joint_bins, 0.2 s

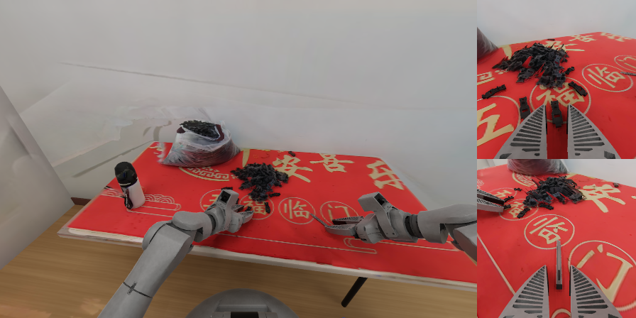R joints -93 -42 21 -117 13 -47 49, 335 -320 25, 56 42 -72, 59 -81 -1, 40. L joints 78 14 19 -120 -1 50 -17, 407 -9 21, 68 -49 -54, -58 -81 0, 39. Base. Camera -118 24 605, 84 0 -55, 0 -100 1

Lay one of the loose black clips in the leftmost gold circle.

129 128 126 130 127 129 127 90 126 127 129 131 128 127 128 78 128 128 128
